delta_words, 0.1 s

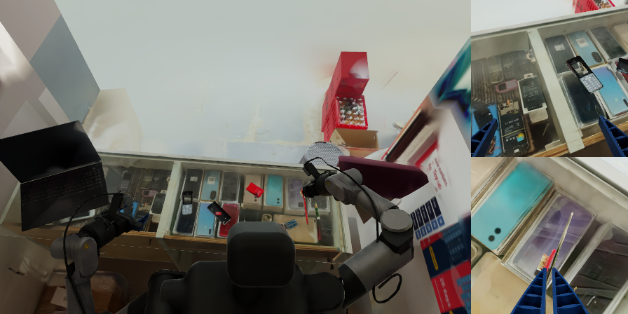R 316 1156 614, -26 90 36, 84 2 54, 5. L -387 1030 457, 33 61 73, 93 -5 -38, 101. Camera 1207, 0 82 57, 100 0 0

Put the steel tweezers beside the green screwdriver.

R right 49 up 3 near 28 tipaway 1 cw 4 tipleft 3 close 5
